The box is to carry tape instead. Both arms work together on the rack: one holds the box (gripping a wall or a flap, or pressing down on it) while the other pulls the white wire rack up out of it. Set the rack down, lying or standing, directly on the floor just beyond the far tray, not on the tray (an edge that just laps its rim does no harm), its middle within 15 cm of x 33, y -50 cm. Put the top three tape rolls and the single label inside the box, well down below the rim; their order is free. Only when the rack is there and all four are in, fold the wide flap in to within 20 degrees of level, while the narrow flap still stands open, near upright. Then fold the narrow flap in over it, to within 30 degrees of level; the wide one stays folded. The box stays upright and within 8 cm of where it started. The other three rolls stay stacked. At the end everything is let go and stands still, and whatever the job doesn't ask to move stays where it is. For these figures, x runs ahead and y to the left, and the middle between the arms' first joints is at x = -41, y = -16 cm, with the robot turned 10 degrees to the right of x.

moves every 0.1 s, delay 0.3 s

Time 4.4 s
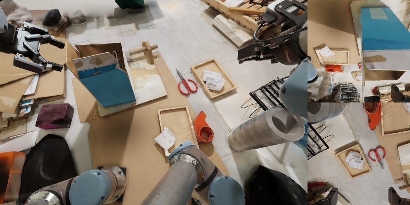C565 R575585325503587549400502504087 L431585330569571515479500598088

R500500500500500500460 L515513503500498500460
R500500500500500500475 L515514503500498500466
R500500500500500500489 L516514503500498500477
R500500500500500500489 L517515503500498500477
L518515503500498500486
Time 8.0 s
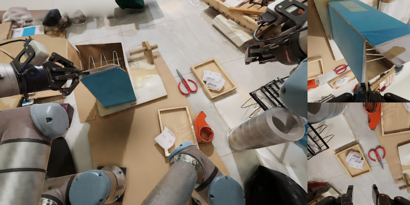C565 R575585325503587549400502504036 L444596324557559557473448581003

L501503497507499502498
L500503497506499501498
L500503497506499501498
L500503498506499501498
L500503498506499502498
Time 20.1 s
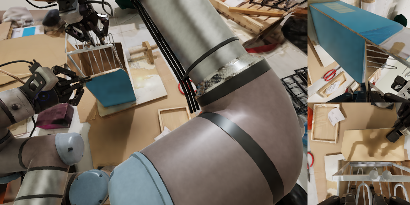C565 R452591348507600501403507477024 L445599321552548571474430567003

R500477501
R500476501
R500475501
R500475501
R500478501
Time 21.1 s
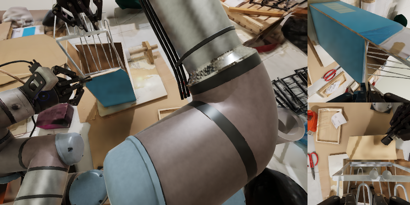C565 R452577348507600501403507477024 L445599321552548571474430567003

R501479494504500501490
R501478494504500501490
R501476494504500501490
R502475493505500501490
R502479495504500501490
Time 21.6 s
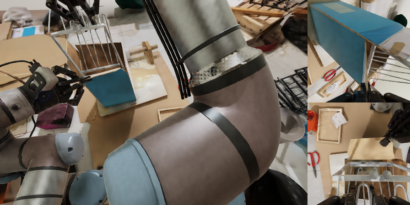C565 R452572347506600504403507477024 L445599321552548571474430567003

R502479493504499501490
R502479492505499501490
R502478491506500501490
R502476490506500501490
R502475490507500502490
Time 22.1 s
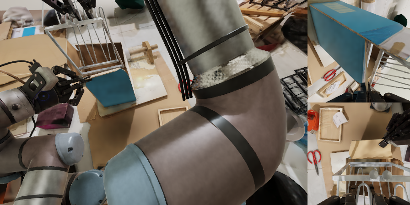C565 R453566345505600507403507477024 L445599321552548571474430567003

R502479491506500501490
R502478491506500502490
R502479491506500501490
R502478491506500502490
R502477490506500502490
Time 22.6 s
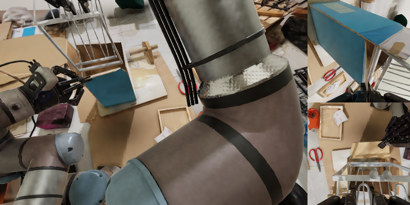C565 R453559343504599513403507477024 L445599321552548571474430567003

R502476490506500502490
R502479491506500501490
R502484493504500501490
R501488496503500501490
R501492497
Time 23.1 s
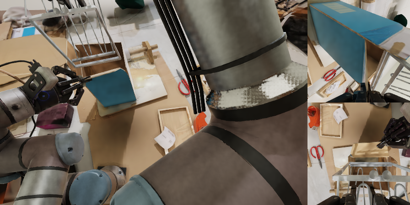C565 R454553340503598518403507478024 L445599321552548571474430567003

R500494499
R500496499
R500496499
R500497500
R500498500
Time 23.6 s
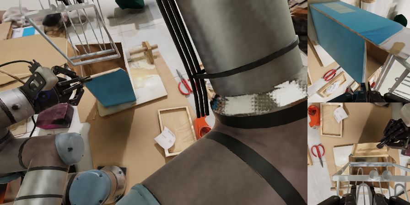C565 R454551339502598521403507478024 L445599321552548571474430567003

hold
hold
hold
hold
hold
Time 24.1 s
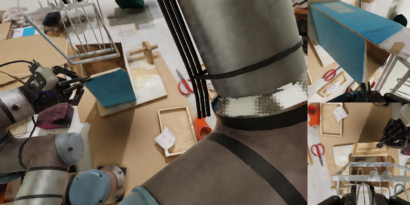C565 R454550338502598521403506478024 L445599321552548571474430567003

R503502503500502500490
R511504512499509501490
R524506526498519502490
R541509541497531503490
R557514555495543505490
R572517565494553506490
R585519570494560506490
R594520571494564507490
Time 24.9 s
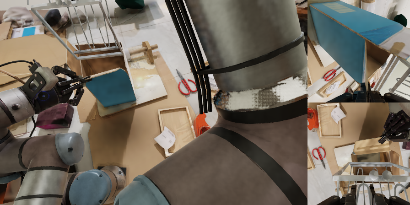C565 R459551344503598520400505491024 L445599321552548571474430567003

R599520568494566506490
R599520562494563506490
R593518553495558505490
R580516542496549504490
R561512530497537503490
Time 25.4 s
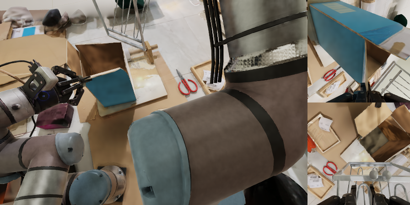C565 R484556364506599511413500550024 L445599321552548571474430567003

R541508519498524502490
R524505511498514501490
R513503506499507501490
R506502503499504500490
R503502502
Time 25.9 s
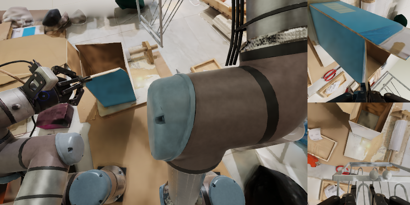C565 R505560376506600505446500584024 L445599321552548571474430567003

R502502501
R501502501
hold
R500501502
R501504508501503501490
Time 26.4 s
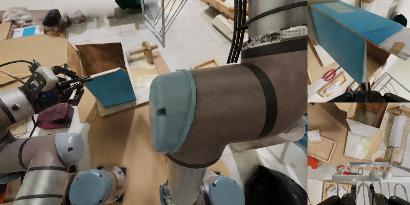C565 R507560377506600503450500587024 L445599321552548571474430567003

R502507517502507501490
R503513528504513502490
R504519541505519503490
R506525552507524504490
R508531563508529505490
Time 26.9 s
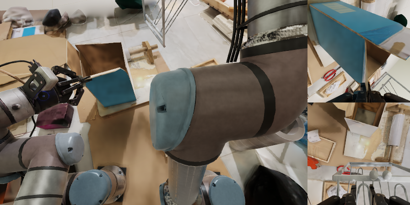C565 R508562379506600504452500588024 L445599321552548571474430567003

R511536572509534507490
R514542580510538508490
R518548586510541509490
R522552591511544510490
R525556593511547512490
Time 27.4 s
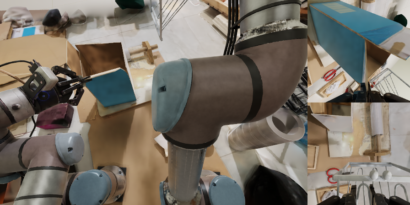C565 R510569395504599509477492597024 L445599321552548571474430567003

R529559595511549513490
R532562595511550515490
R535564594511550516490
R538565591512550517490
R540565588512550518490
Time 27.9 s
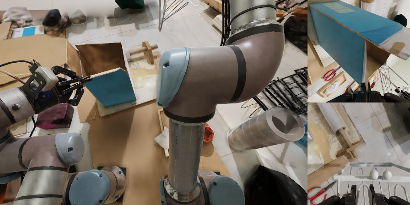C565 R516585423500598520525481595024 L445599321552548571474430567003

R542566583511549518490
R543566577511547519490
R543565571510545519490
R542561565510542519490
R541559558509539518490
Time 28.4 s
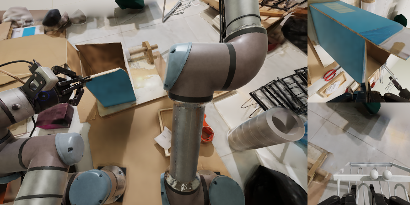C565 R529607453496594533576481562024 L445599321552548571474430567003

R538555551508536518490
R535549544508532516490
R531542538507528515490
R527535531506524513490
R521529524505519510490
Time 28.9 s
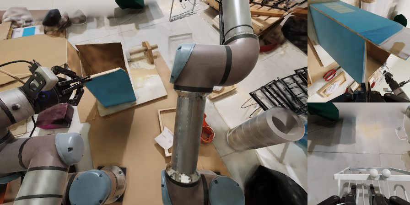C565 R541625471495590544597494523025 L445599321552548571474430567003

R515520517504513507490
R509512511503508505490
R505506506502504503490
R502503503
R500502501
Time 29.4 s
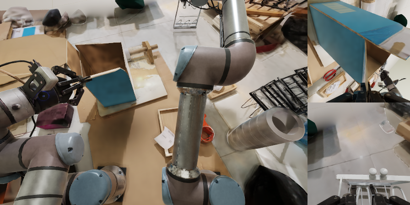C565 R548634479495587549600504503024 L445599321552548571474430567003

hold
R499503495
R498504489
R498504483501500500490
R498501480502500499490
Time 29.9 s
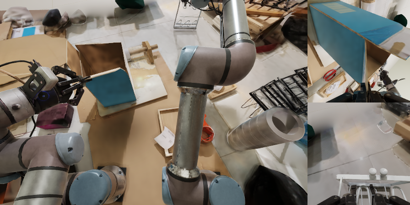C565 R549635480495586550600506500024 L445599321552548571474430567003

R498502478503500499490
R499503477
R499503476
R499504476502500500490
R499505476502500500490
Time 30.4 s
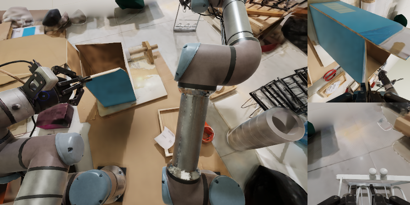C565 R548638475495586551600506500024 L445599321552548571474430567003

R499505476
R499505476503500500490
R499505476
R499505477
R498506477503500499490
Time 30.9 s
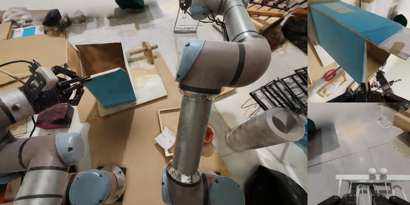C565 R548640468495585553600506500024 L445599321552548571474430567003

R498507477503500499490
R498508477503500499490
R499508477503499499490
R499508477503499500490
R499508477503499500490
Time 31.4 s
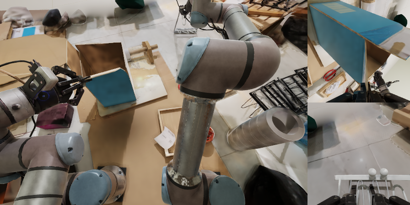C565 R548642462495583555600506500024 L445599321552548571474430567003

R499508477503500500490
R499506482
R499507483503500500490
R499509483503500500490
R499511483503500500490
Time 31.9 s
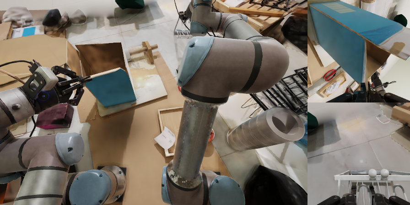C565 R548645455495582557600506501024 L445599321552548571474430567003

R498512482503500499490
R498513481503500499490
R498514481503500499490
R499514481503500499490
R499514481503500500490
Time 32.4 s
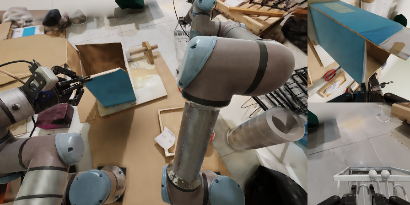C565 R548649449495580560600506501024 L445599321552548571474430567003

R499511485
R499512486503500500490
R499513487503499500490
R499515486504499500490
R499516486504500499490
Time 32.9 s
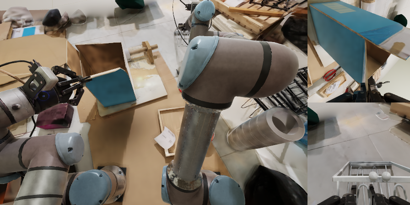C565 R547653445495578562600506500024 L445599321552548571474430567003

R499517486504500499490
R499518486504500499490
R499519486503500499490
R499520486503500500490
R499521486503500500490
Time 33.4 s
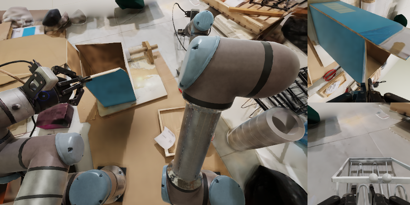C565 R547658441495576565600505501024 L445599321552548571474430567003

R499521486503500500490
R499522486504500500490
R499522487504500500490
R499522487504500500490
R499522487504500500490
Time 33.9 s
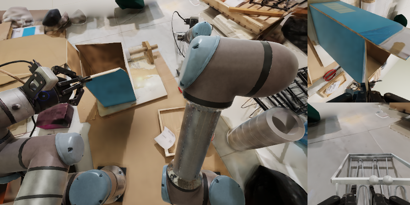C565 R547664437496573568600505501024 L445599321552548571474430567003

R499522487504500499490
R500517490
R500512493
R500507496
R500507497499499500514
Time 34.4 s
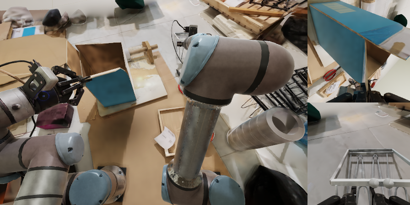C565 R547670433496570571600505501024 L445599321552548571474430567003

R499507497499499500514
R499507497498499500514
R499507497498500500514
R499506497498500500513
hold
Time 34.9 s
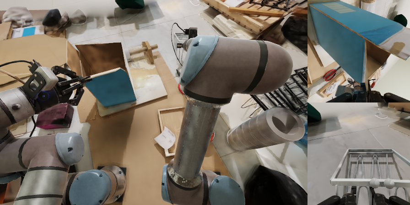C565 R547671432496568573600505501024 L445599321552548571474430567003

hold
hold
hold
hold
hold
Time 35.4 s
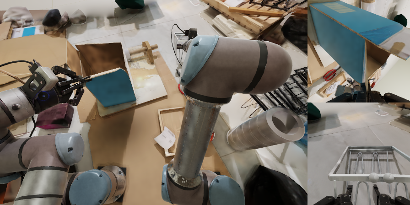C565 R547672431496570572600505501038 L445599321552548571474430567003

hold
R500495496
R501491492
R501488488
R502485485
R502484484
R503484483
R502484482
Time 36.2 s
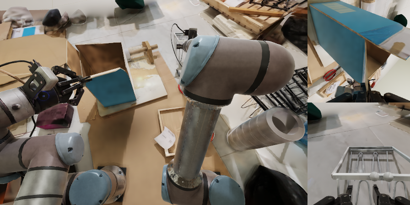C565 R547671430496570572600504502038 L445599321552548571474430567003

R502484482
R502487486
R502491490
R502495494
R502497497
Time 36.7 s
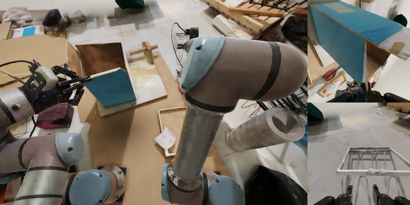C565 R547665424496570572600504502038 L445599321552548571474430567003

R502499499
hold
hold
hold
hold
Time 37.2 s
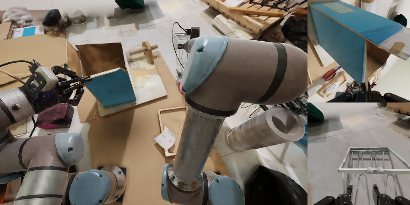C565 R547664423496570572600505502038 L445599321552548571474430567003

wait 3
R506491497499501499500
R520470488496503496500
R533449478492505493500
R536444474491505492500
R529455477493504494500
R519470484495503496500
R511483490498502498500
R505492495
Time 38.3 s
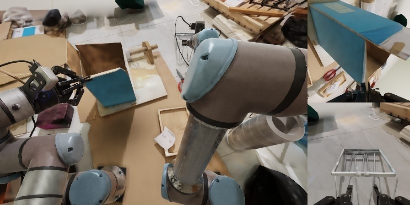C565 R554655419501573568600500498038 L445599321552548571474430567003

R503496497
R501498498
hold
hold
hold
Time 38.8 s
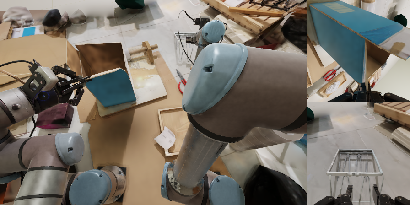C565 R557649416504575566600498496038 L445599321552548571474430567003

R504499499
R515496496498501499500
R532491490496502497500
R552485481493503496500
R572477470490504494500
R591470457488505493500
R605464441485505493500
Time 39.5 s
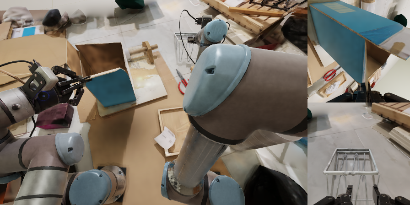C565 R562647414506576564600496495038 L445599321552548571474430567003

R584471451488504495500
R589468437486505495500
R592465422484505496500
R573471435487504497500
R578467417485504497500
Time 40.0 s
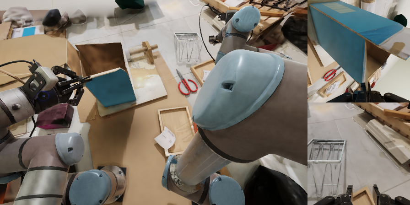C565 R587640402514583555599489491038 L445599321552548571474430567003

R578464400483504498500
R561470417486504499500
R560467399484504501500
R553466384483504502500
R540473405486503502500
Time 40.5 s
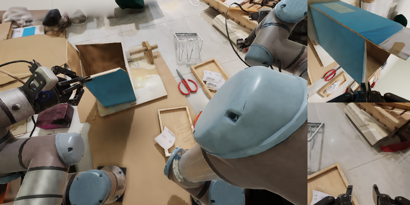C565 R612630380520589540598484489038 L445599321552548571474430567003

R534470391485503504500
R524469381485503506500
R514467369484503508500
R507474395487502507500
R496475395488502508500
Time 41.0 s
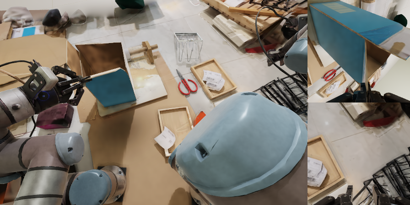C565 R628620349520595525598483487038 L445599321552548571474430567003

R486477398489502509500
R477477397489502510500
R469478401490502511500
R465481411491502511500
R464484426493501510500
